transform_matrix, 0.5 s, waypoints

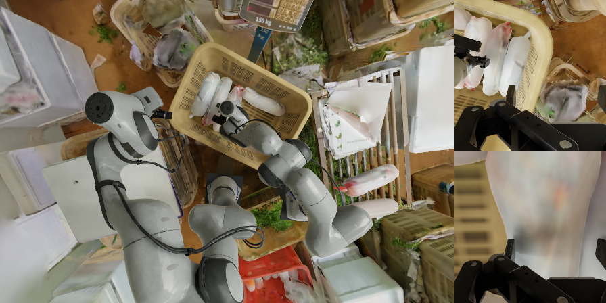R 431 242 -249, 0 1 -100, 38 92 1, 87. L 382 519 287, 0 -1 -100, 11 99 -1, 87. Camera 391 242 1051, -18 -2 -98, 9 -100 0
right matrix: -0.925 0.381 -0.004 0.431 0.381 0.925 0.008 0.242 0.007 0.006 -1.000 -0.249; gripper: 0.087
left matrix: -0.994 0.111 -0.003 0.382 0.111 0.994 -0.005 0.519 0.002 -0.006 -1.000 0.287; gripper: 0.087

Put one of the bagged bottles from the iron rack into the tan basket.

right matrix: -0.925 0.381 -0.005 0.433 0.381 0.925 0.002 0.217 0.005 0.000 -1.000 -0.066; gripper: 0.088
left matrix: -0.994 0.109 -0.003 0.382 0.109 0.994 -0.005 0.519 0.003 -0.006 -1.000 0.287; gripper: 0.088
